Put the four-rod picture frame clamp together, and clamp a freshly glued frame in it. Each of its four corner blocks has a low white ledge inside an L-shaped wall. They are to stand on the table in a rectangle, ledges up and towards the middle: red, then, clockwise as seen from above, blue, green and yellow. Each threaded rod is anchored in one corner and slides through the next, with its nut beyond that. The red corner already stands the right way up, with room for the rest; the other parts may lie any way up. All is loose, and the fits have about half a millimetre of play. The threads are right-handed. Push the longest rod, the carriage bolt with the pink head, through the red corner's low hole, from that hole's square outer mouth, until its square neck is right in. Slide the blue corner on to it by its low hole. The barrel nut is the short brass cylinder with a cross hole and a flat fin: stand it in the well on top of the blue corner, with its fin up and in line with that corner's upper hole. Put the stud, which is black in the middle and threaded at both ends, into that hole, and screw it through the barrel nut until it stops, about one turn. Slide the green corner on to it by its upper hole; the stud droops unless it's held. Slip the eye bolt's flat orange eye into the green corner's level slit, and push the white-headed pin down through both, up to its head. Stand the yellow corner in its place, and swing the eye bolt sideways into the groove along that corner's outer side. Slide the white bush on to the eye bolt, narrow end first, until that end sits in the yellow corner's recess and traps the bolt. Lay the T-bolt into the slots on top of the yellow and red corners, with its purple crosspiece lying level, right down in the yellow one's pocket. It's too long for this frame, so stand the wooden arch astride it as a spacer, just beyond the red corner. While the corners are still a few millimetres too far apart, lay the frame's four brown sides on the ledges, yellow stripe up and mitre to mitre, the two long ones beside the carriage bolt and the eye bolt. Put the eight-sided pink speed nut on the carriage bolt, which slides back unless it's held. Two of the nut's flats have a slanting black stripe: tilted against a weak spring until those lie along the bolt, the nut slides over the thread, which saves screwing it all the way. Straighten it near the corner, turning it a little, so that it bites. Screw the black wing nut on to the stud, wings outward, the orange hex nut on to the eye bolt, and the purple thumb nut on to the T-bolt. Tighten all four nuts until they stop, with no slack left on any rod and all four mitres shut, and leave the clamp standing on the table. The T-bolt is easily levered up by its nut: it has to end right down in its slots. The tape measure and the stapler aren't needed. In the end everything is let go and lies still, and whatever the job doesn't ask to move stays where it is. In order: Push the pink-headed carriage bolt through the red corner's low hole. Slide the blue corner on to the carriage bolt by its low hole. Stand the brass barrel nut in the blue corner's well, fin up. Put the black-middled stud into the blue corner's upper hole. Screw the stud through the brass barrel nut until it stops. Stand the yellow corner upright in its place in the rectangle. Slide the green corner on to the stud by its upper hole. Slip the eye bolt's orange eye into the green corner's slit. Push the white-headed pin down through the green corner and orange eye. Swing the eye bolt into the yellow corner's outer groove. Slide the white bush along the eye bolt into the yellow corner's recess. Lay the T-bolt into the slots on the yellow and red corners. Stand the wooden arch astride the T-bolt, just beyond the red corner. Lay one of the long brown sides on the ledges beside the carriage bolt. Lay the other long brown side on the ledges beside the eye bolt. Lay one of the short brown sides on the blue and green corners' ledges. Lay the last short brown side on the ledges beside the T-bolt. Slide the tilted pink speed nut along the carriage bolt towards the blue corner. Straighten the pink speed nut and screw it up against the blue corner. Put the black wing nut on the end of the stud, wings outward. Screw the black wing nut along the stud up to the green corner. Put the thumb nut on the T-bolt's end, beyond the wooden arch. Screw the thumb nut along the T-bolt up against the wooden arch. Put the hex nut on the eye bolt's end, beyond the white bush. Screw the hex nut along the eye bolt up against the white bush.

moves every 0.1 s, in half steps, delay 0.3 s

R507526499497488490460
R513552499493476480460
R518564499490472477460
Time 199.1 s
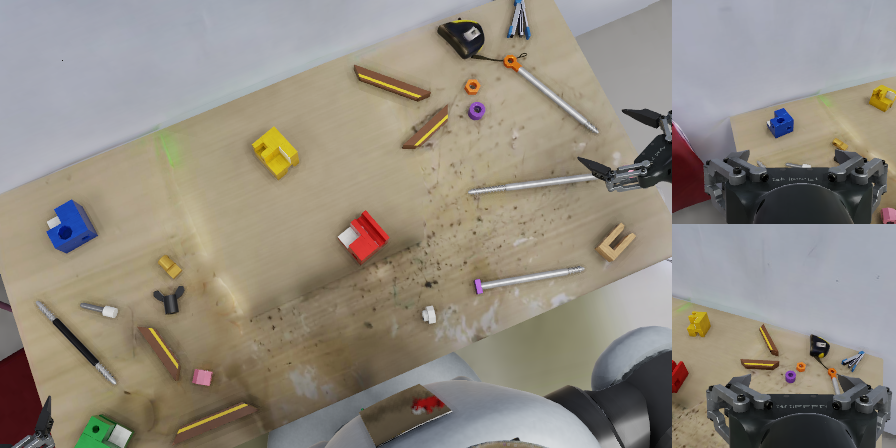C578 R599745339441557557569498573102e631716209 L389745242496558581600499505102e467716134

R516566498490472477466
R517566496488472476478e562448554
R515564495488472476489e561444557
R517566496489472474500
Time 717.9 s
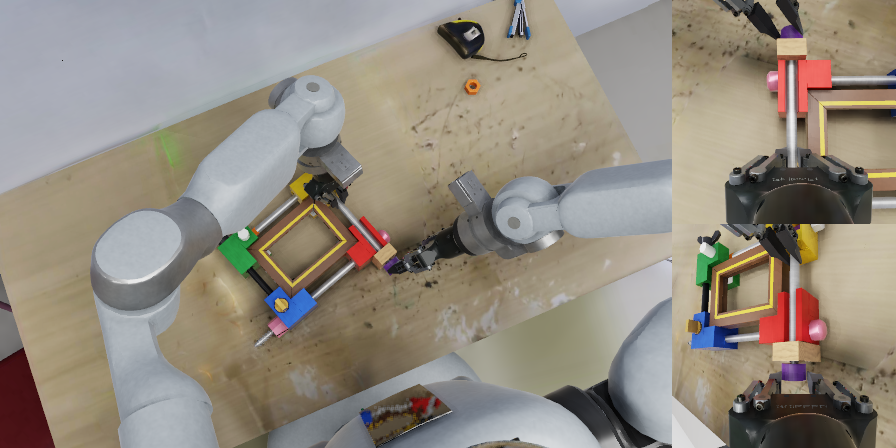C578 R526801295441579483562558553030e637679301 L504801324517597480425499434013e445687272

R509516515479502524490
R509518515480502522490
R510518513480502522490
R508518512479502524490
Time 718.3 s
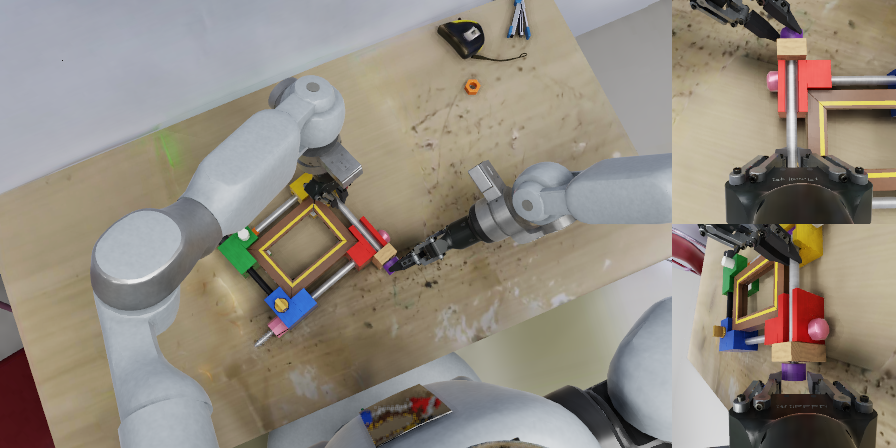C578 R526800295426561470547578541030e635683301 L504801324517597480425499434013e445687272

R508518512479502524490
R506518511480502522490
R504516510480502522490
R500508506484502517490
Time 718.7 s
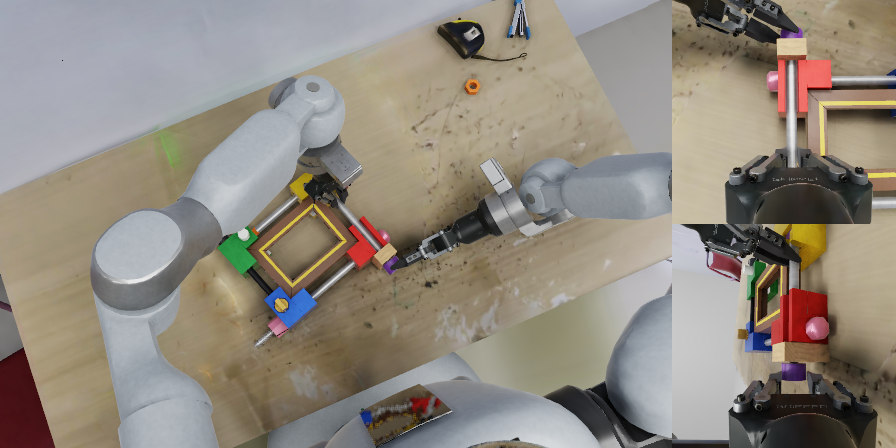C578 R526800295416538461530592526030e628692303 L504801324517597480425499434013e445687272

R496500500489502511490
R496500500496502505514
R496500500499502502513
R497500501500500500510
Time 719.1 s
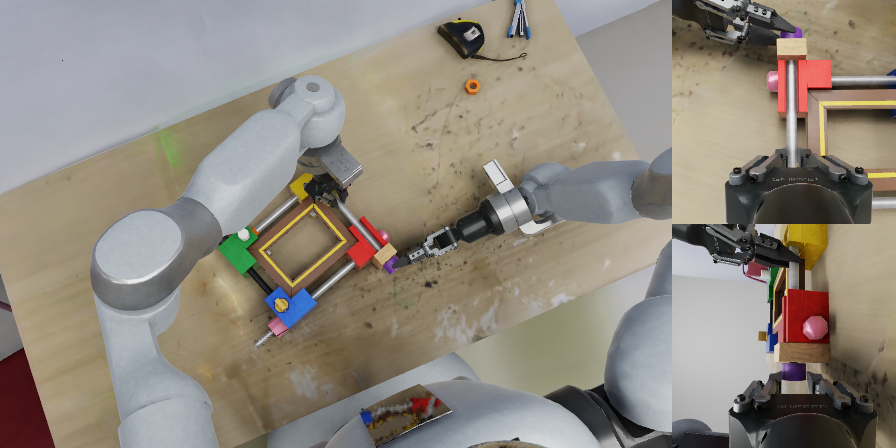C578 R526800295411519458514598513030e619703302 L504801324517597480425499434013e445687272

hold
hold
hold
hold
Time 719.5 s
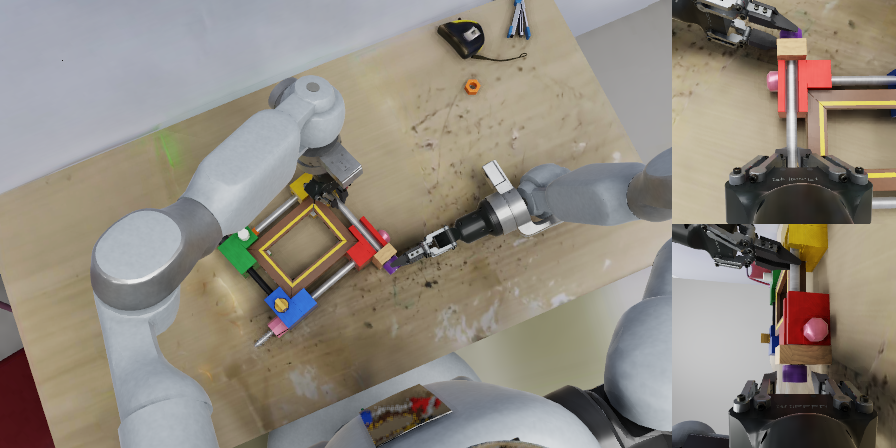C578 R525799295411517458513598512042e619703302 L504801324517597480425500434013e445687272

R495494496504500495500
R489484491509500489500
R490480492507500494500
R493482495
R498494499
R498494499
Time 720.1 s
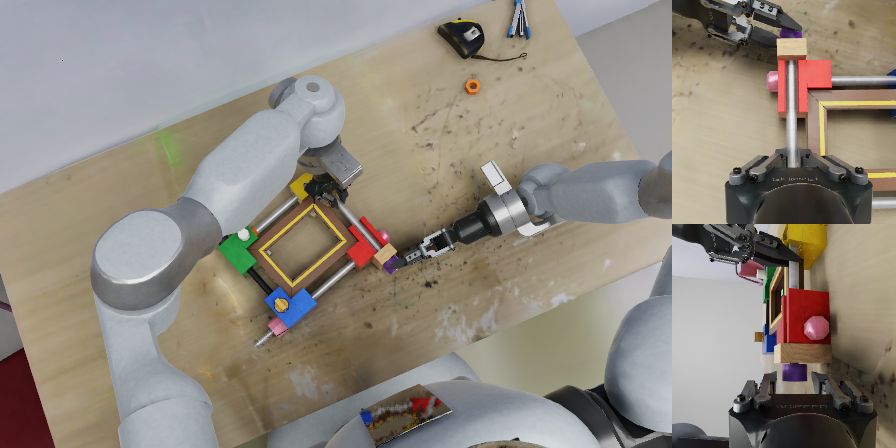C578 R525799294412524459519597516042e622700303 L504801324517597480425500434013e445687272

R498494499
R498494499
R498494499
R498494499
R498494499
R498496499
R497496501
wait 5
R496498498509500489500
R496498498518500477500
R499494497524500473500
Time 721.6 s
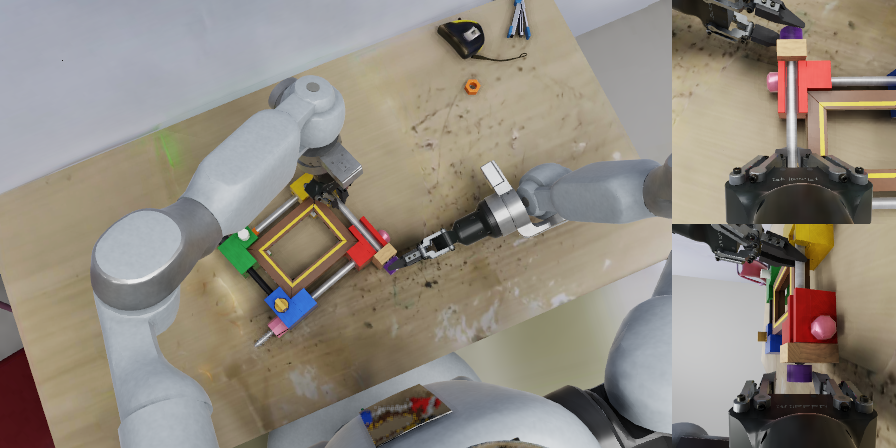C578 R524798294412524459519597516043e624698303 L504801324517596480425499434013e445687272

R498494495524500473500
R499494493521500474500
R499494493521500474500
R496494494523500475500
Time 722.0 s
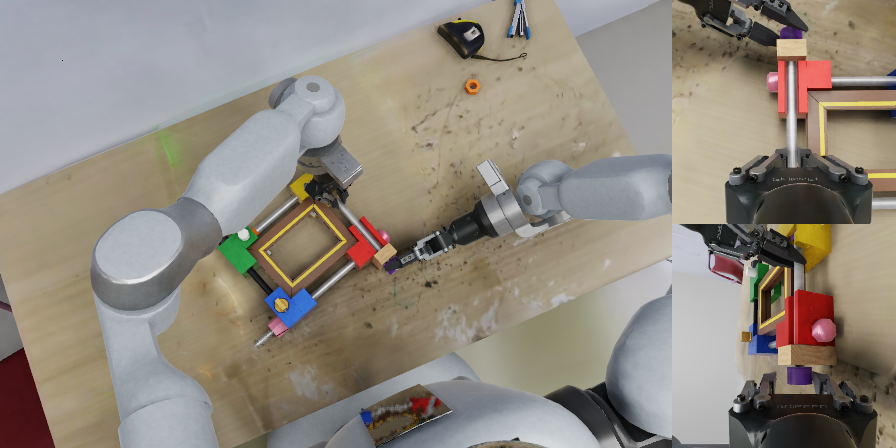C578 R524799294417543464534589529043e630689302 L504801324517596480425499434013e445687272

R497494492523498475500
R497494492521498474500
R497494492521500474500
R496496494523500475500
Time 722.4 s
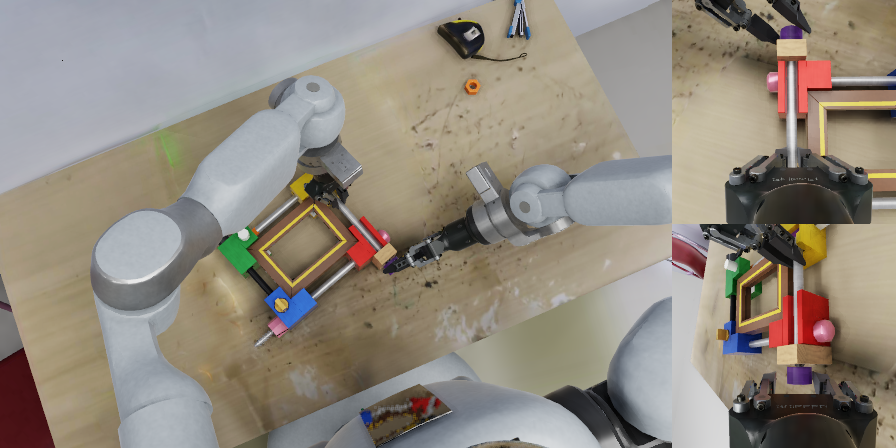C578 R524800294429565474551574543043e636682301 L504801324517596480425499434013e445687272

R496496494523498475500
R498498495522498472500
R498500495522500472500
R498502495521500474500
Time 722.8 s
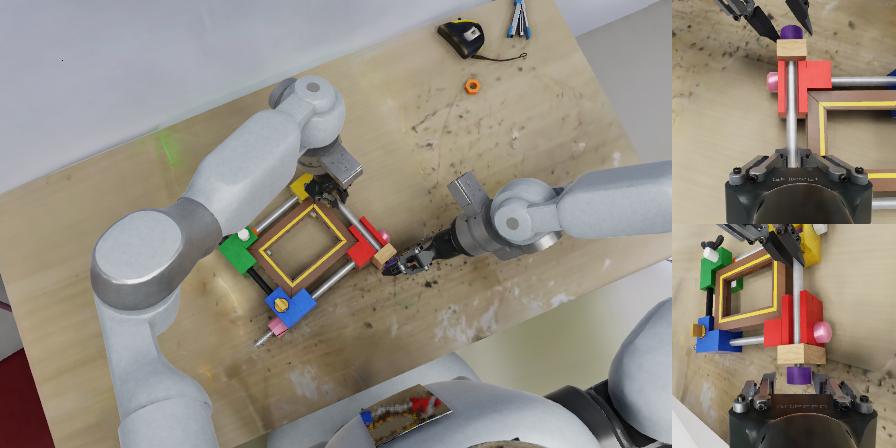C578 R525800294444581486564554554043e636679301 L504801324517596480425499434013e445687272

R500502494521498474500
R500504496524498473500
R502506496522498472500
R504508491520498472500
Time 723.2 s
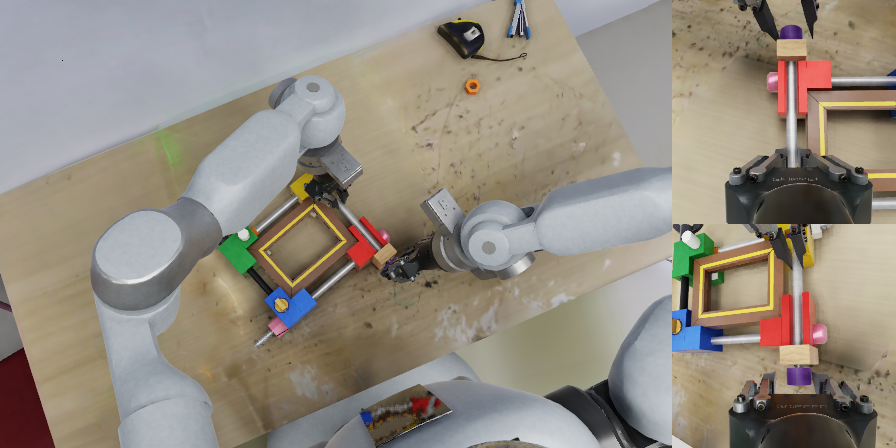C578 R525800295461592501573530561043e630682305 L504801324517596480425499434013e445687272

R506508496523500470500
R505506493523500470500
R504506495522498472500
R507508499518500477500
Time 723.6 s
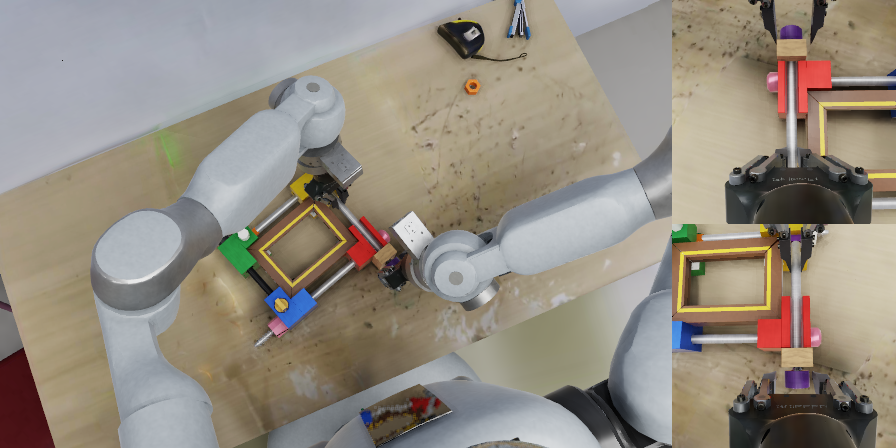C578 R525801296478596516576507564043e620689311 L504801324517596480425499434013e445687272

R511506500514500482500
R513504501506500490500e466502510
R511506500e484492508
R508504507
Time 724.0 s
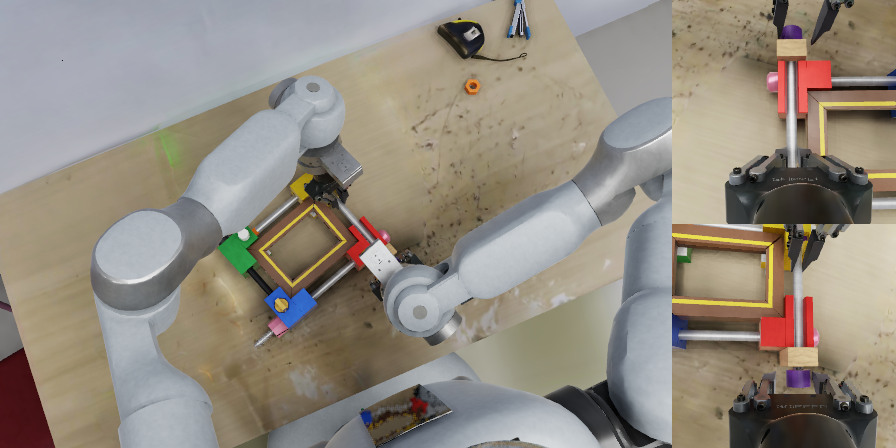C578 R525801296495595531575483564043e603698314 L504801324517596480425499434013e445687272

R508504506
R509502504
R509502504
R509504504
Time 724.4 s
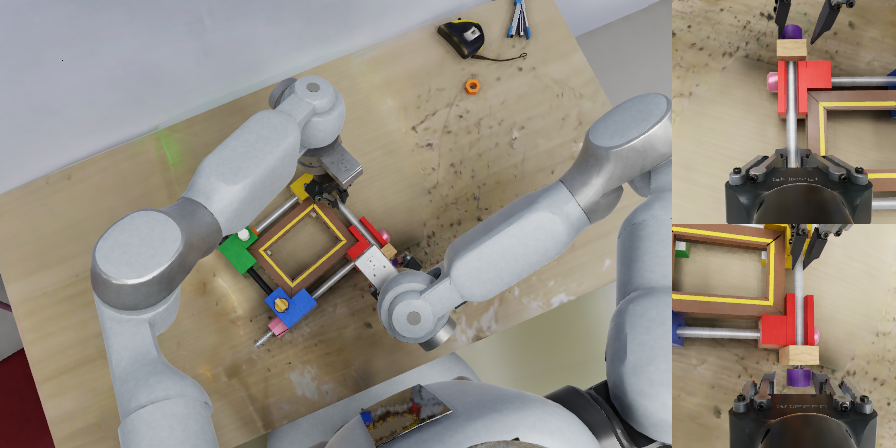C578 R525801295498595533574479564043e599698315 L504801324517596480425500434013e445687272

R509502504
R509502504
R509504504
R509504504
R511502505
R511502505
R511502505
R510502508506502492500
R510502513509500489500
R501504507512500486500
R506504507517500479500e348446550
R501502503519498480500e290412552
R499496517524494479500
R504498506518494482500
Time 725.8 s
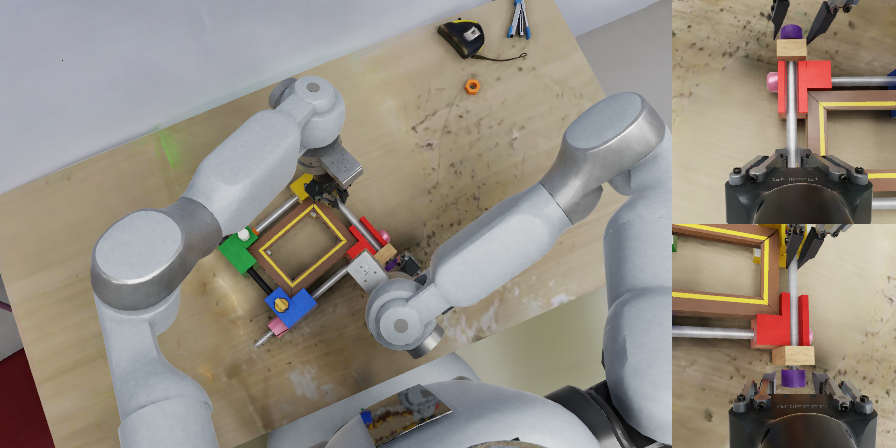C578 R527801297505593537573471562043e593699316 L504801324517596480425500434013e445687272

R504500500514496486500e390472483
R505498504509498493500
R499500508
R503500508503502499479
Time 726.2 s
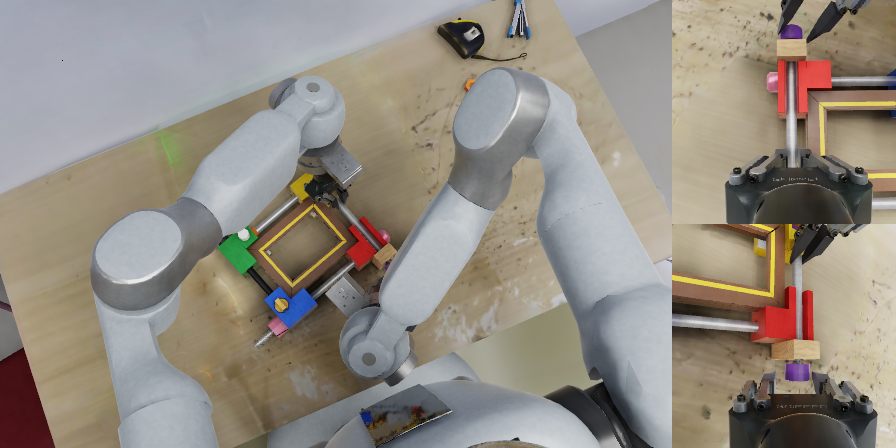C578 R527801295518586548567454558043e555686322 L504801324517596480425500434013e445687272

R503500503501502498479
R503500503501500498486
R498502499500500500492
R498502499500500500492
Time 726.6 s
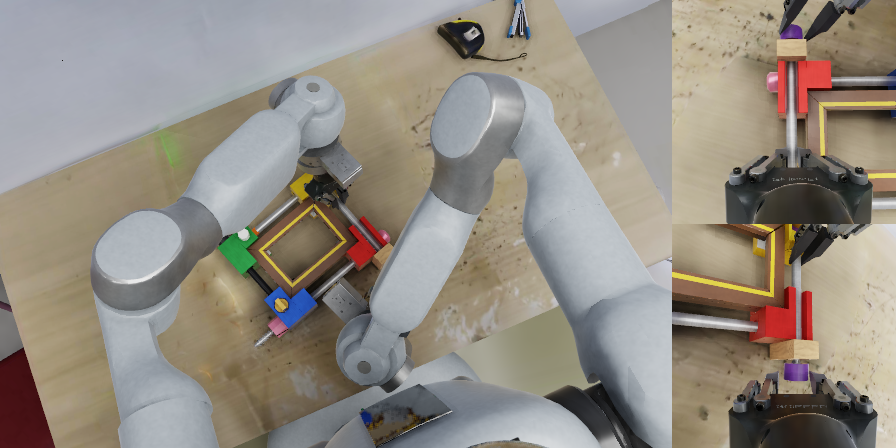C578 R528801295519584550566451557034e549684321 L504801324517596480425499434013e445687272

R500502500500500500493
R501500498495500507490
R503498499490500513490
R504498500483500521490
R504498500477500525490
R504498502476500527490e593450527
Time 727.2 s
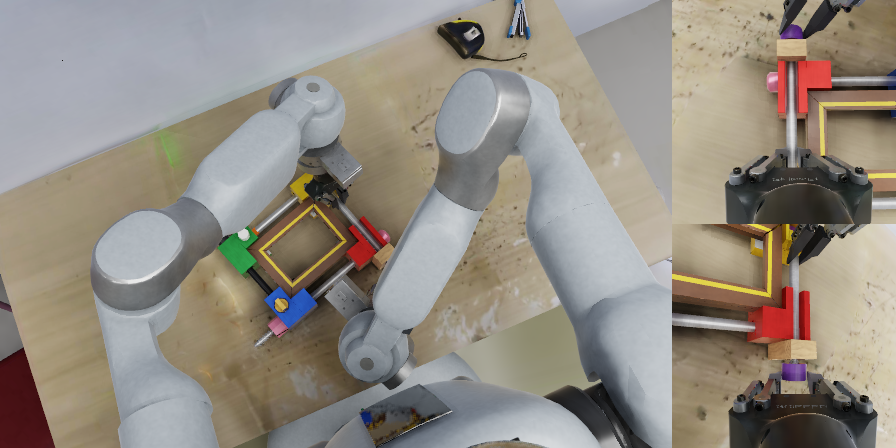C578 R528801295517586548567454558030e552682322 L504801324517596480425499434013e445687272

R506500502476500527490e596454518
R505500504478500528490
R504502506478502528490
R506502507477502525490
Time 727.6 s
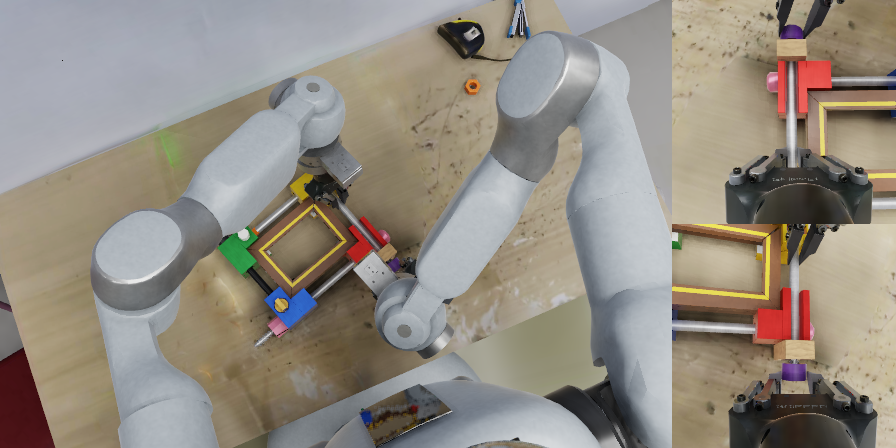C578 R528801295500594533574478564030e570674327 L504801324517596480425499434013e445687272

R505504509477500525490
R504506510478500528490
R506506511478502528490
R508508512479502526490
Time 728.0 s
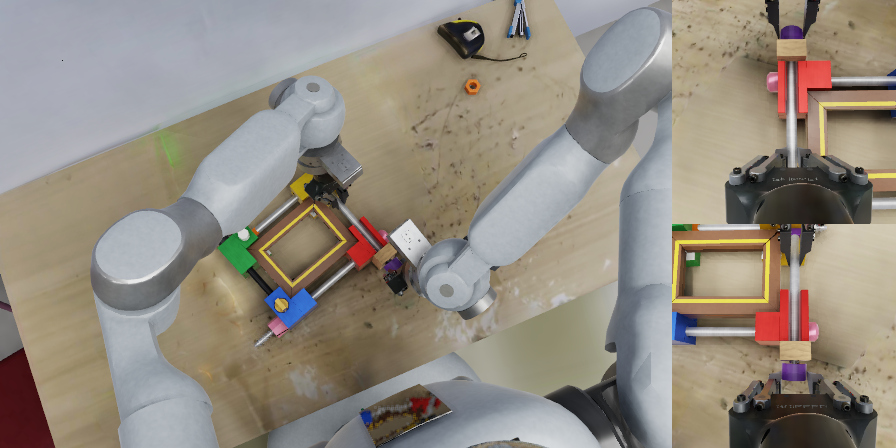C578 R527801295480597516575505566030e591666328 L504801324517596480425499434013e445687272

R507510514479502526490
R507510514479502526490
R509512515479502526490
R509514515479502526490
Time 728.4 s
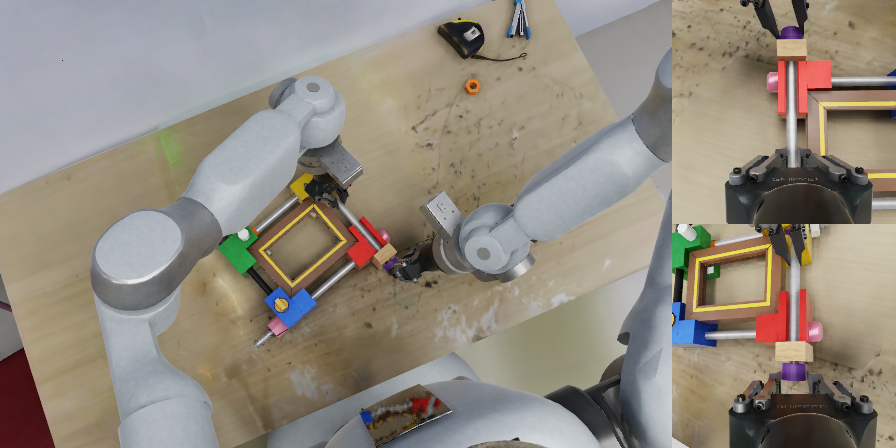C578 R527801295462593501572529563030e607662324 L504801324517596480425499434013e445687272

R511514515479502524490
R512516513479502524490
R512516513479502524490
R512518513480502522490
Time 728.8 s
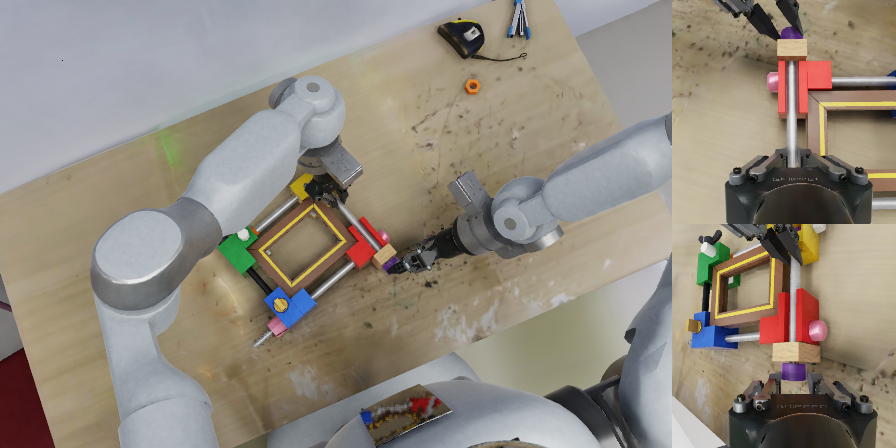C578 R526800295441579483561558554030e617664319 L504801324517596480425499434013e445687272

R512518513480502522490
R510520513480502522490
R511520511479502524490
R509518510479502524490
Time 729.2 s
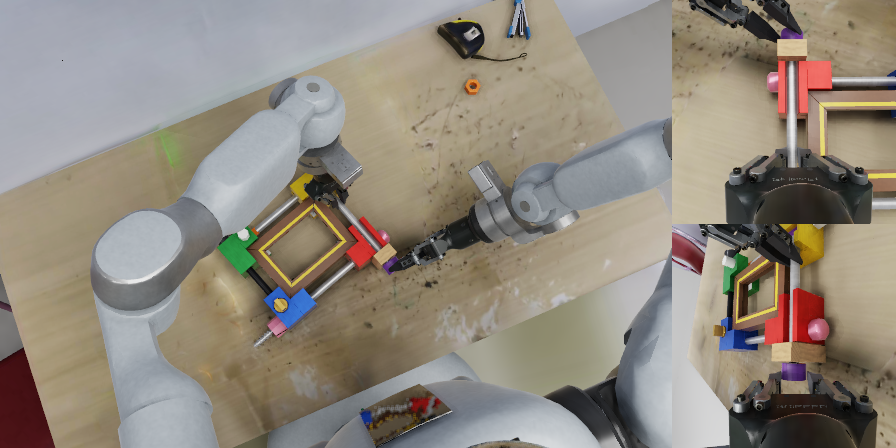C578 R526800295426561470547578542030e618671317 L504801324517596480425499434013e445687272

R508516507480502522490
R503508503485500515490
R498502499489500511490
R498502499493500506514
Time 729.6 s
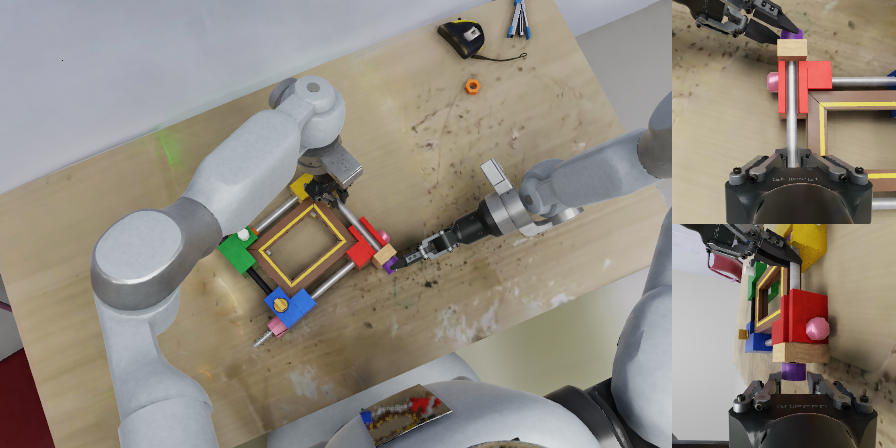C578 R526800295416538462530592526030e613683316 L504801324517596480425499434013e445687272

R498502499497500501513
R498504499500500500510
R503506499
R503508499
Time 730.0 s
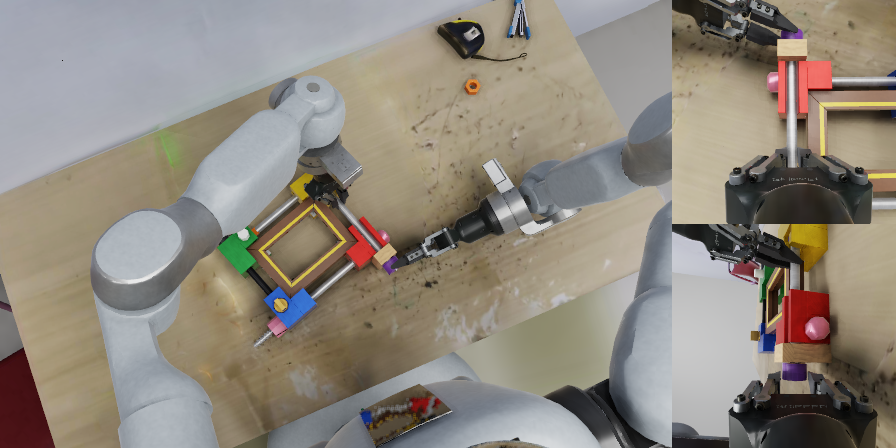C578 R526799295413529459522596520036e610690315 L504801324517596480425499434013e445687272

R504508500
R504508500
R500500496506500492500
R495492491512500486500
R493486491517500479500
R496490490521500474500
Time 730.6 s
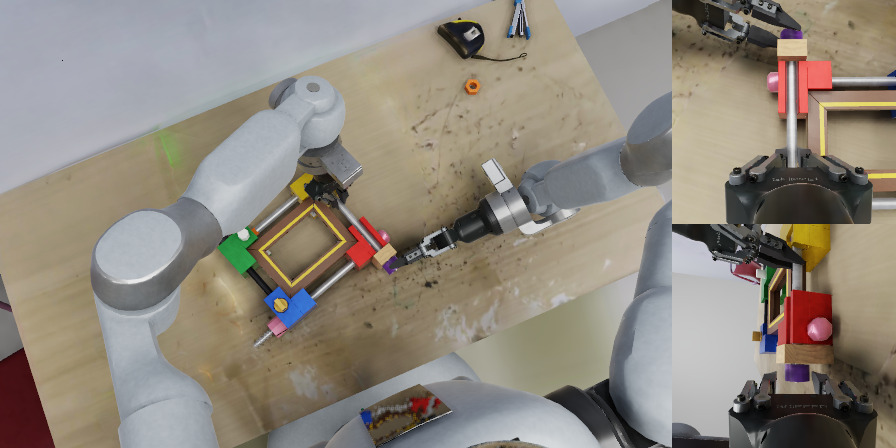C578 R525799295413528459522596519042e610690315 L504801324517596480425499434013e445687272

R496490490521500474500e538438498
R497492490521500474500e532448496
R497494492521500474500
R497494492523500475500
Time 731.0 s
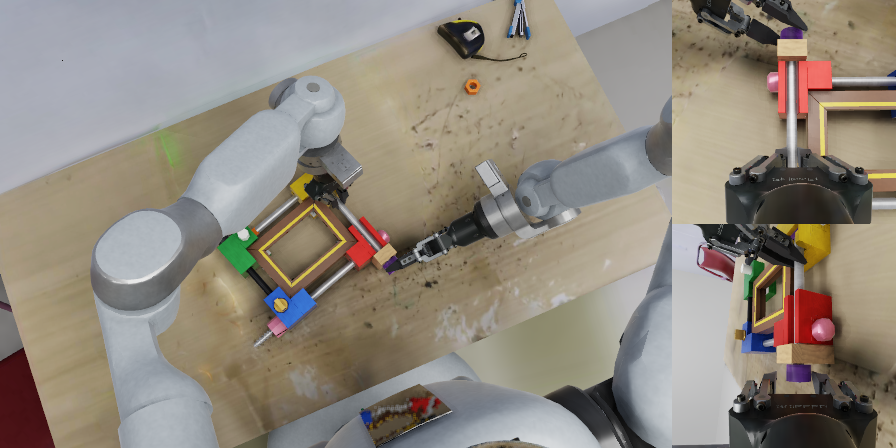C578 R525799294420549466539586533042e616677317 L504801324517596480425499434013e445687272

R497496492523500475500
R497496490521498474500
R499498491521498474500
R497498490522498472500
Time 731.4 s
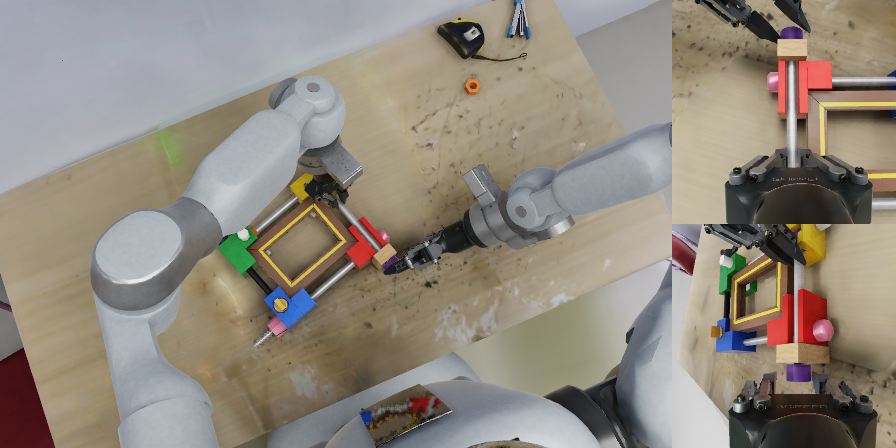C578 R525800294432570477555569547043e620668317 L504801324517596480425499434013e445687272

R499500491522498472500
R497500492521498474500
R499502493522500472500
R498500495524498473500
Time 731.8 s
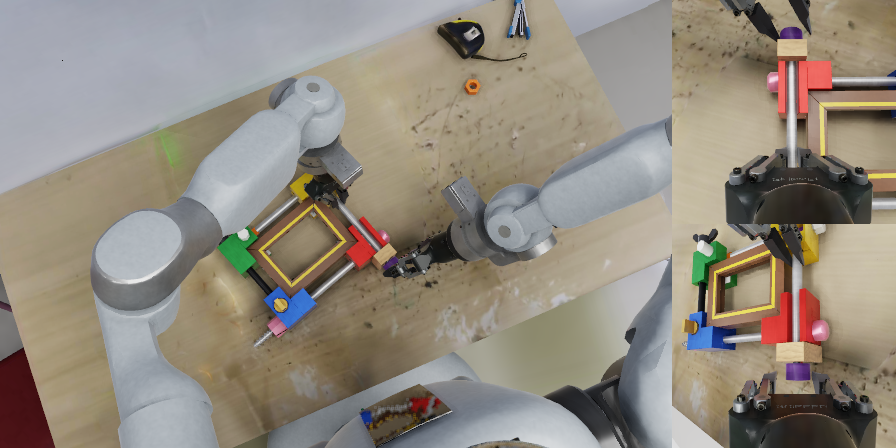C578 R525800294449585490567547557043e616664319 L504801324517596480425499434013e445687272

R497502492521498474500
R499504493522498472500
R497502492513498484500
R496502490e491512501
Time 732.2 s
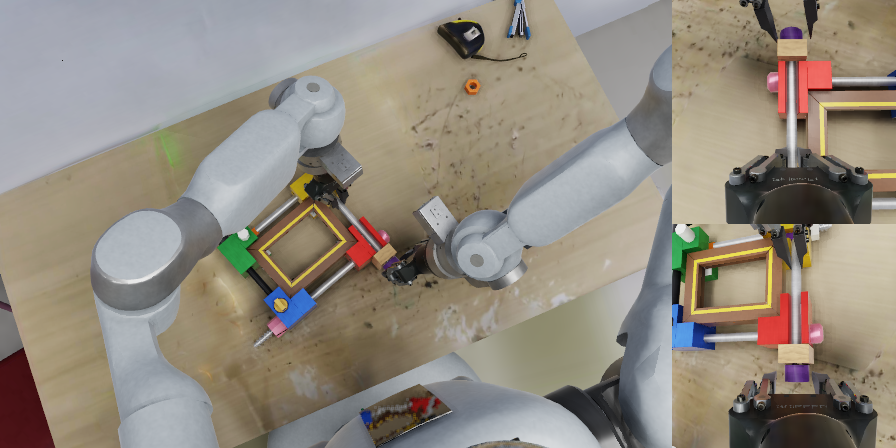C578 R526800295467594506575522563043e605664324 L504801324517596480425499434013e445687272

R504504495
R503504497
R503504497
R503504497
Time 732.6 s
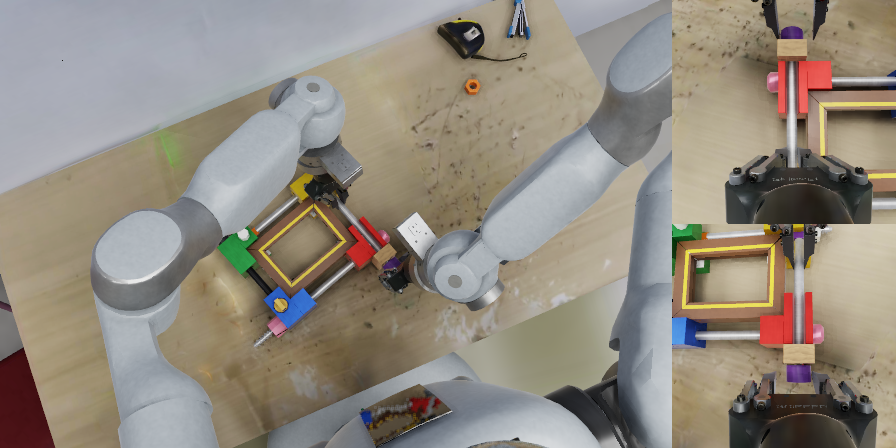C578 R525801295476596514576510565043e596667327 L504801324517596480425499434013e445687272

R503502497
R503502497
R503502497
R503502497
R503502497
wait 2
R502502501509500489500
R502502505521500476500
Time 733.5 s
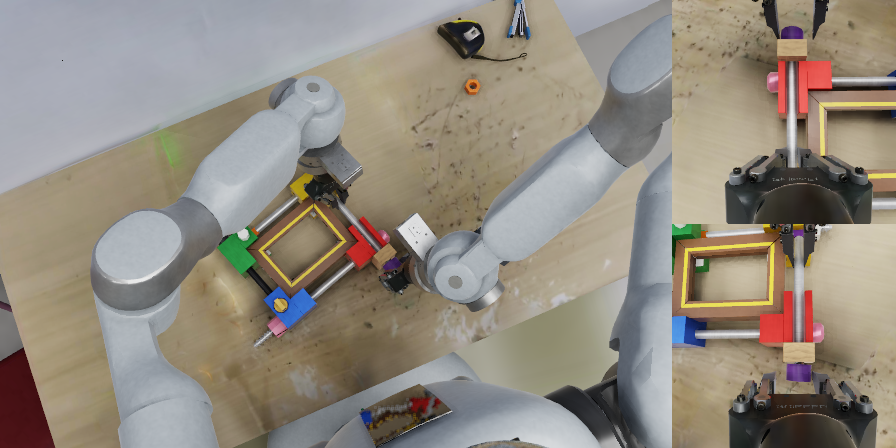C578 R525801294476596514576510565043e595668327 L504801324517596480425499434013e445687272

R491500501523498475500
R491502501521498474500
R494504504524498473500
R491502505526498474500
R496502500519500480500
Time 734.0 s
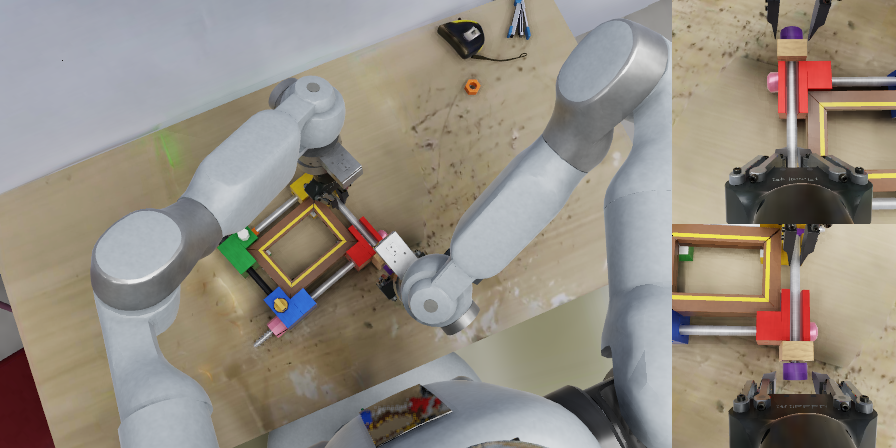C578 R527801295492596527576488564043e581673328 L504801324517596480425499434013e445687272

R497500503512500486500
R500500504507500492500
R496500505e479496498
R500500506e489492500
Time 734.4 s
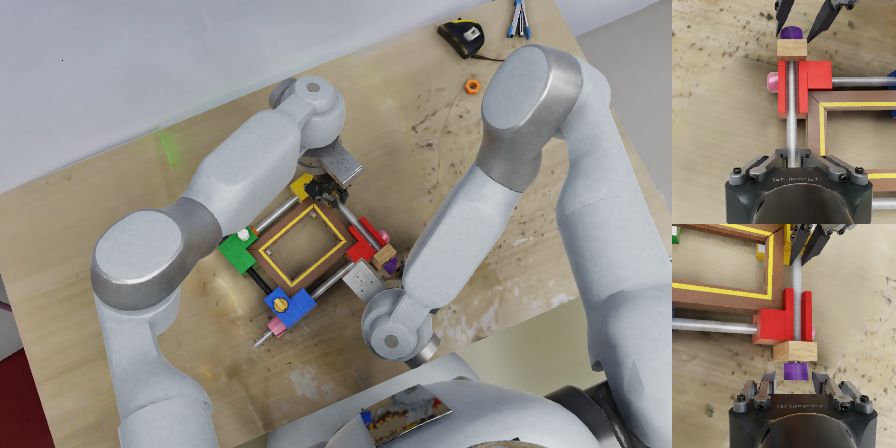C578 R527801295509591541571466562043e563680325 L504801324517596480425499434013e445687272

R498498510
R499498508
R499500508
R499500508
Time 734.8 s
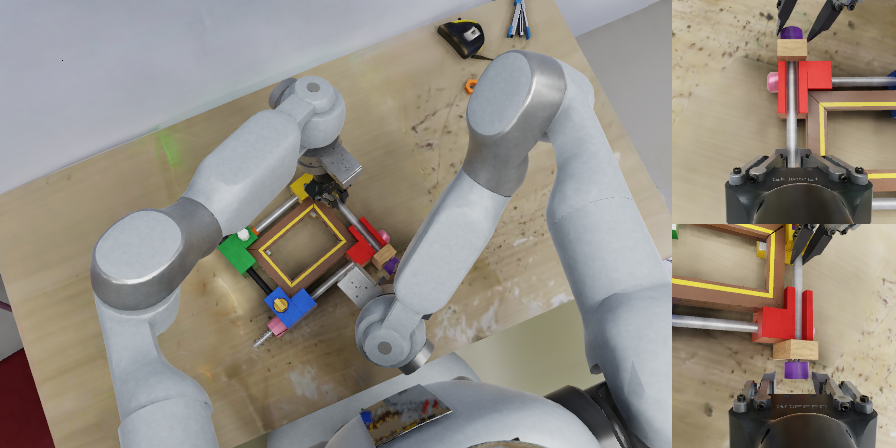C578 R527801295510590542570463561043e559680325 L504801324517596480425499434013e445687272

R500500504
R500500504
R500500504
R498500504
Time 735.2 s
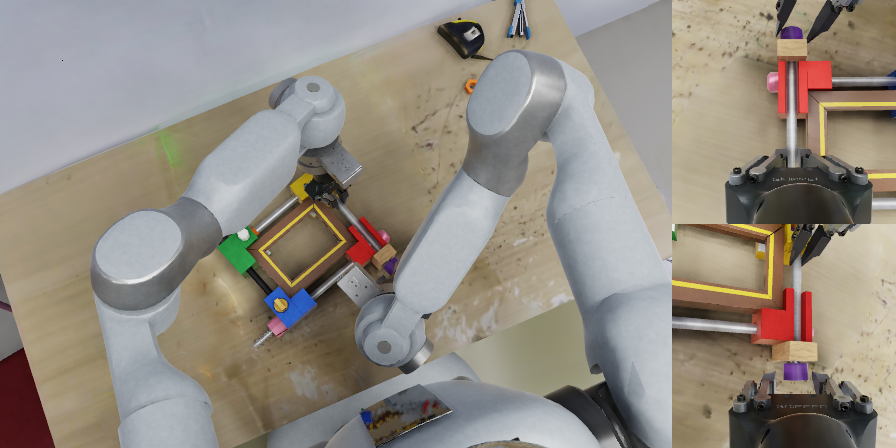C578 R527801295510590543570463561043e558680324 L504801324517596480425499434013e445687272

R498498504
R498498504
R500500504
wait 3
R498500504505502493500
R496502505512502487500
R494502500512500487500
R500500496512500487500
R499500497507500492500e462504487
R497502497e481496494
R498500504500500500479
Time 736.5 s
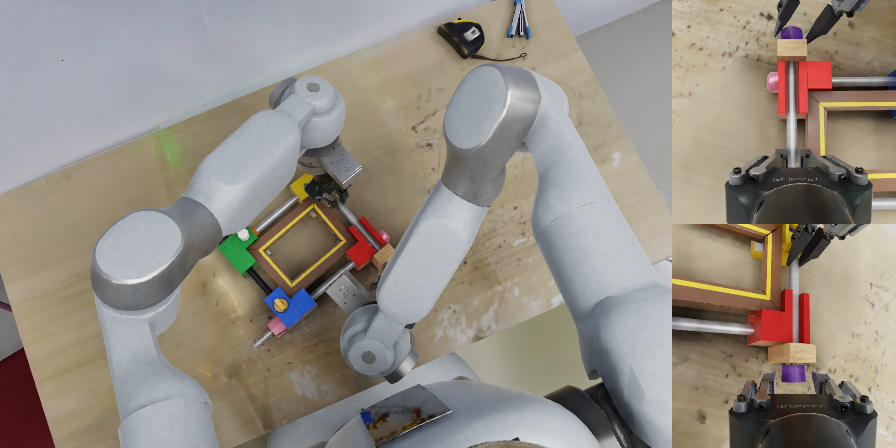C578 R527801296517586548568454558043e553683322 L504801324517596480425499434013e445687272

R499500502500502500479
R501500503500502500486
R497500501500500500492
R498500499500500500492
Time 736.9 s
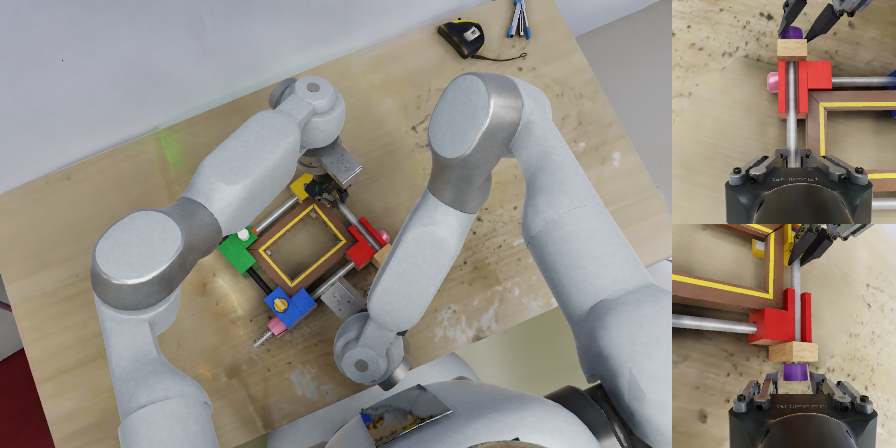C578 R527801296520584550566451556034e548683321 L504801324517596480425499434013e445687272

R498500499500500500492
R500498500495500507490
R503496499490500513490
R503496499483500521490
R504496500477500525490
R504496502476500527490
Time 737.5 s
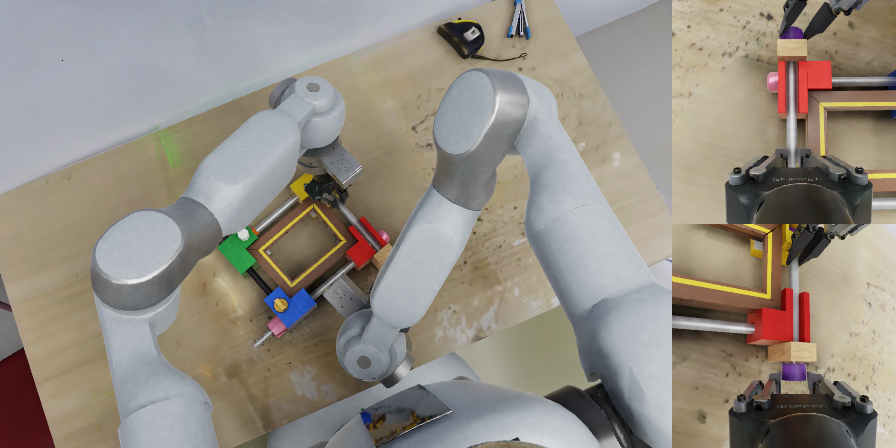C578 R527801296519585549567452557030e549683321 L504801324517596480425499434013e445687272

R505498504478500528490e598454521
R505498504478500528490
R504498506477500525490
R505500509477502525490
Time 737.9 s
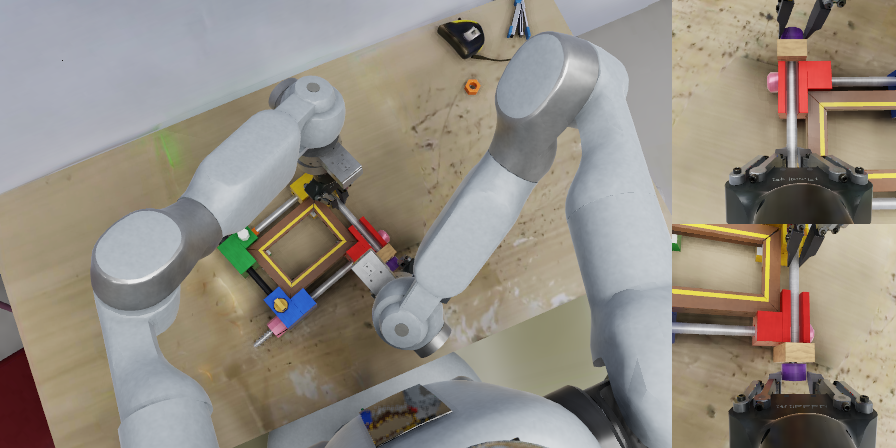C578 R527801296503593536574474563030e567675327 L504801324517596480425499434013e445687272

R505500509478502528490
R506502511478502528490
R505502513479502526490
R507504514479502526490
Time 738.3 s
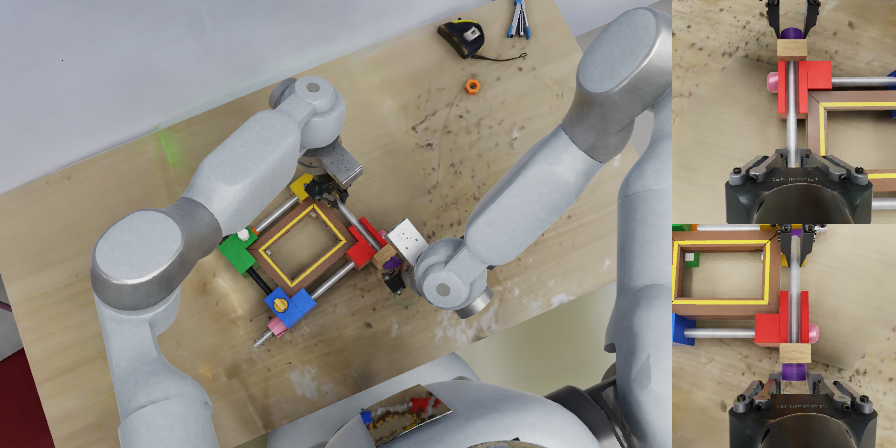C578 R526801296480597516576505565030e590666328 L504801324517596480425499434013e445687272

R507506516479502526490
R507508516479502526490
R508508516479502526490
R508510516479504526490
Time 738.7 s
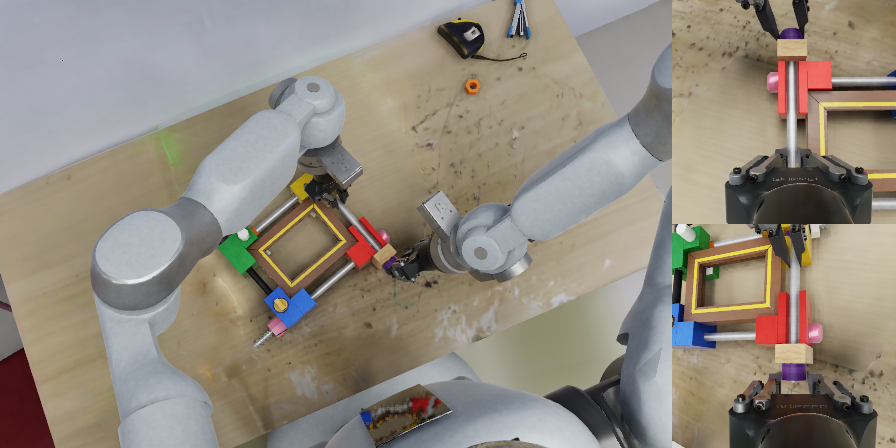C578 R526801295460592499572532562030e608662323 L504801324517596480425499434013e445687272

R510512517479504524490
R511512515481502525490
R511514515481502525490
R511514515479502524490
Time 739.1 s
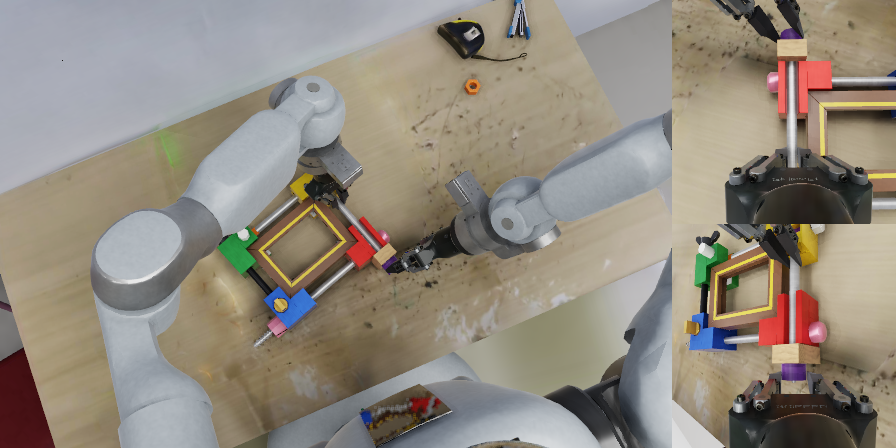C578 R526801295444581485564554555030e616663319 L504801324517596480425499434013e445687272

R511516515479502524490
R510516513479502524490
R510518513480502522490
R508516512480502522490
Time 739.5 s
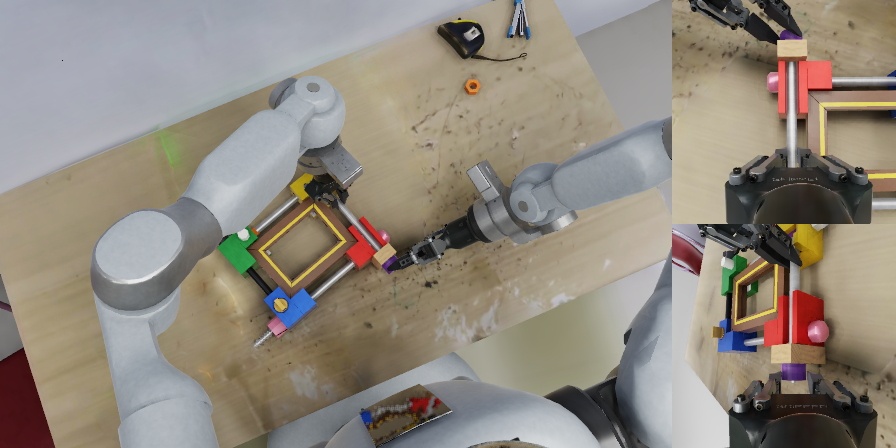C578 R526800295427561471548577542030e618671317 L504801324517596480425499434013e445687272

R507514509479502524490
R502506505484502517490
R497500501489500511490
R497500501496500505514
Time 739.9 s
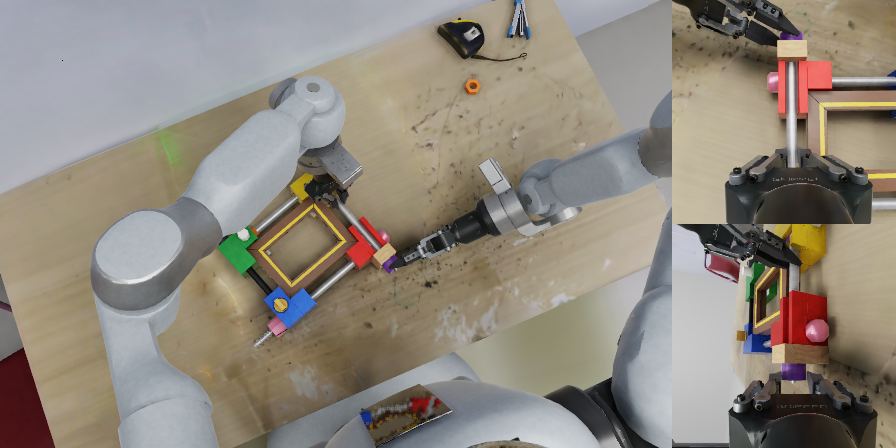C578 R525800295416539463531591527030e614683316 L504801324517596480425499434013e445687272

R497500501499500502513
R497500501500500500510
hold
hold
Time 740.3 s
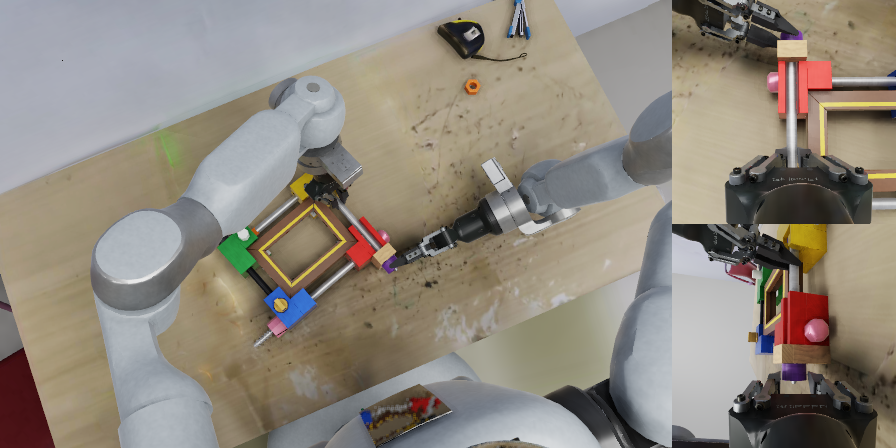C578 R525800295413531460524595521032e611689315 L504801324517596480425499434013e445687272

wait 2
R495494496504502495500
R490486492509502489500
R491480490516500483500
R493484491521498476500
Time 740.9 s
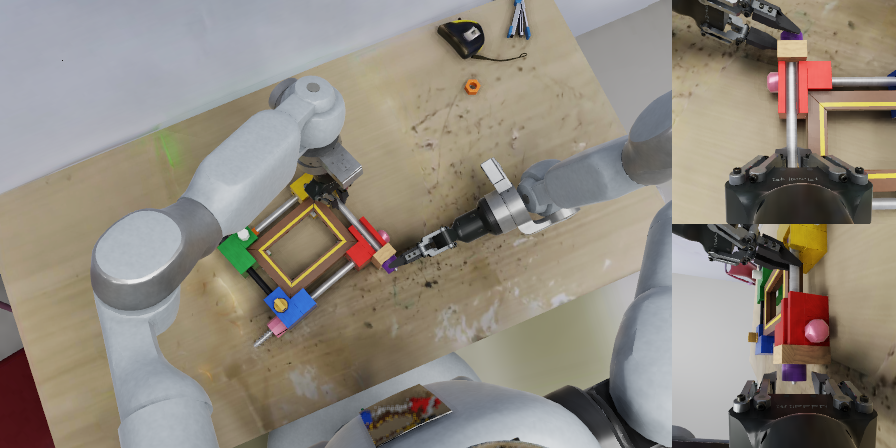C578 R525800295414532461525594521042e611688316 L504801324517596480425499434013e445687272

R493484491521500476500
R493486491521500476500e532446496
R497490490521500476500e526454495
R494488493521500476500
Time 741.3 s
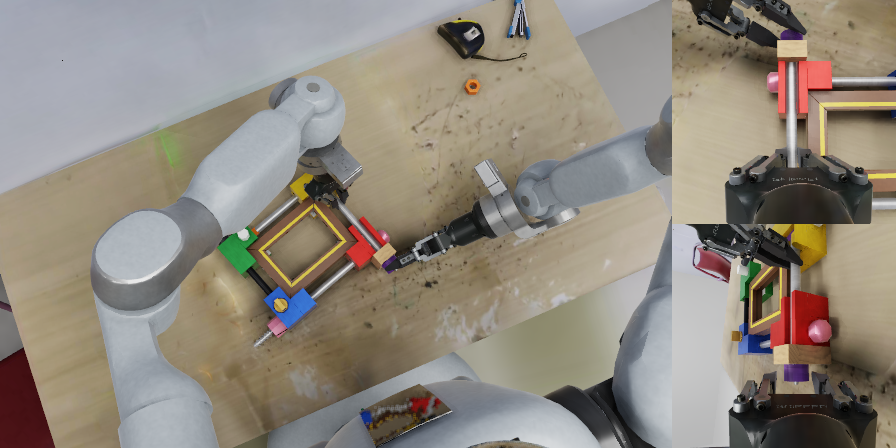C578 R524800295420551467540585534042e616677317 L504801324517596480425499434013e445687272

R495490491521498474500
R493490491522498477500
R493492491522498477500
R494496489521498476500
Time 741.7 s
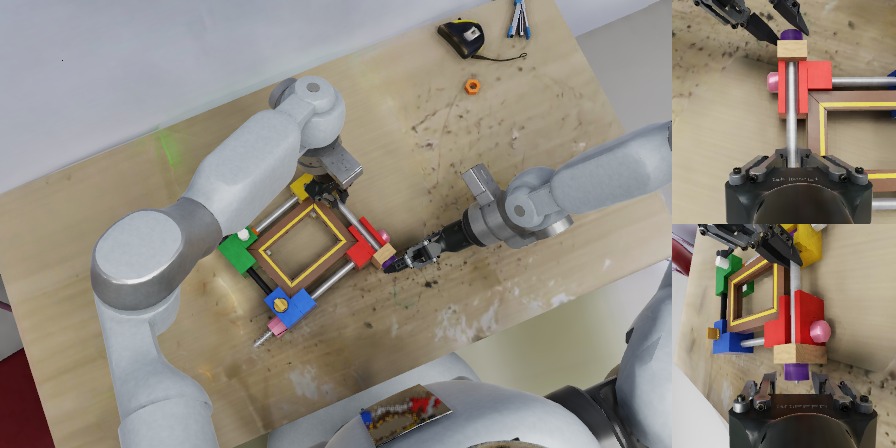C578 R525800295433571477556568546042e620668317 L504801324517596480425499434013e445687272

R493494491521498476500
R494496489521498474500
R491494490521498474500
R491496490521498476500e443514522
